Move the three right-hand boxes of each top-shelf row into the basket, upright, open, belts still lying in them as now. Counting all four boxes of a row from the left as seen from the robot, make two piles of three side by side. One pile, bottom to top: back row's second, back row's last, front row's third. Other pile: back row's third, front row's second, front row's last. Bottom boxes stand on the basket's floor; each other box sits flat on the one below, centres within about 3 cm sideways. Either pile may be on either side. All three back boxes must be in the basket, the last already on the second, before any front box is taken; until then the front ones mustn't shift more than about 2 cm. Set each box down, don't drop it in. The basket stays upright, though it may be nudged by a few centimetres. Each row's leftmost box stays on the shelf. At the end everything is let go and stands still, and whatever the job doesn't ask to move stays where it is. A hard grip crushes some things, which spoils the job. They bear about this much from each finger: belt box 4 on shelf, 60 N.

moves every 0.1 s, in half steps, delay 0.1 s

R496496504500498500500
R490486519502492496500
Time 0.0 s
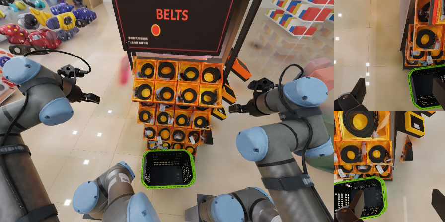C550 R590621349503587549600502491088 L409620366504588548599502490088

R476472543501482494500
R463458570503470488500
R447448592503462486500
R430442609504454482500
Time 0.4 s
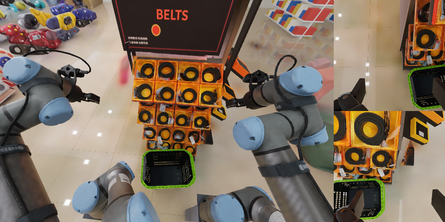C550 R584615360500586550600496507088 L409620366504588548599502490088

R418440625506448479500
R403440638508442477500
R390444649510438477500
R376450655510436475500
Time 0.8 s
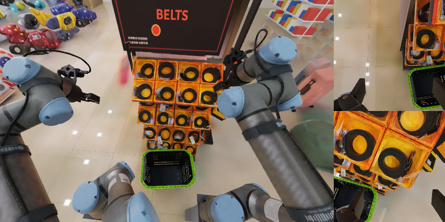C550 R570605380495585553592483535088 L409620366504588548599502490088

R365460656511436473500
R356470653513436473500
R350482649513436473500
R349492639514438475500
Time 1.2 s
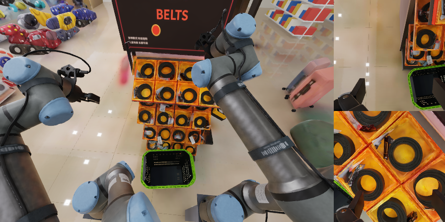C550 R543598412486582555563464569088 L409620366504588548599502490088

R348502627514442475500
R356510613516446476500
R365516598514452479500
R381518582512458483500
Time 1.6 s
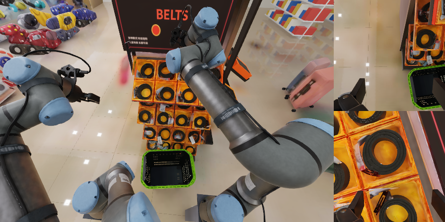C550 R516599433479580557529450581088 L409620366504588548599502490088

R400518564511466485500
R426516545509474489500
R454510527505484493500
R481504512502494498500
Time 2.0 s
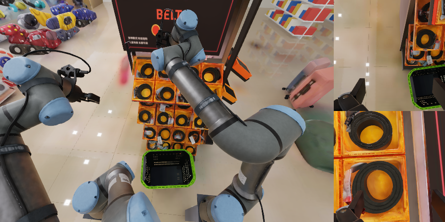C550 R502602442475579557512444582088 L409620366504588548599502490088

R492500505
hold
hold
hold
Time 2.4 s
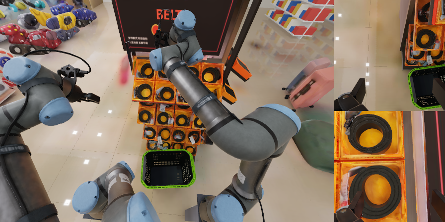C550 R501602443475578557510444582088 L409620366504588548599502490088

hold
R501510508500500500466
R503520514500500500466
R504526520500498500466
R504528520500498500482
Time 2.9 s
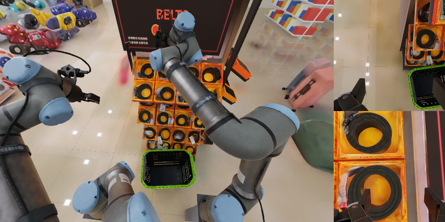C550 R501605445475578557510444582058 L409620366504588548599502490088

R504528522
R504522518
R504522518
R504522518
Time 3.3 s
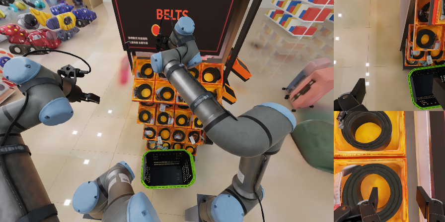C550 R501609448474578557509444582054 L409620366504588548599502490088

R504526520
R504524518
R504522516
R504520516
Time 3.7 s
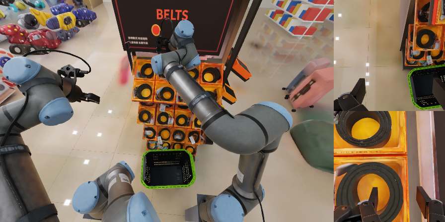C550 R502613451474578557509444582054 L409620366504588548599502490088

R503516512
R503516510
R503514510
R503516510
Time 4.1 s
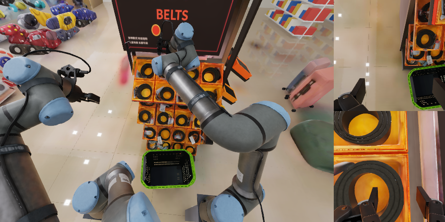C550 R502616453474578557509444582054 L409620366504588548599502490088

R501510508
R501508506
R501510506
R503508508
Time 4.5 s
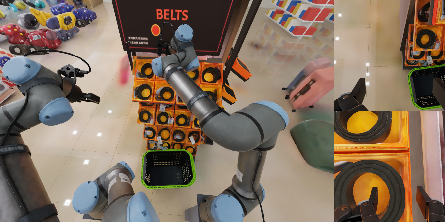C550 R503618455474578557509444582054 L409620366504588548599502490088

R503510508
R503508506
R501506506
R500506504
